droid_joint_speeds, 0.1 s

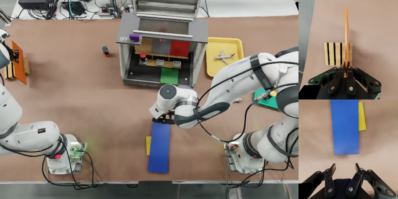R joints 35 18 31 -136 -21 151 -90, 180 -57 57, 0 0 -100, 11 99 0, 70. L joints 12 31 23 -105 -13 136 21, 531 908 109, -1 9 -100, 35 -93 -9, 5. Camera -88 16 1042, 35 1 -94, 0 -100 -1

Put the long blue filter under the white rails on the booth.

[0.00, 0.00, 0.00, 0.00, 0.00, 0.00, 0.00, 0.17, 0.12, 0.04, -0.07, 0.06, -0.09, -0.04, 0.10, 1.00]
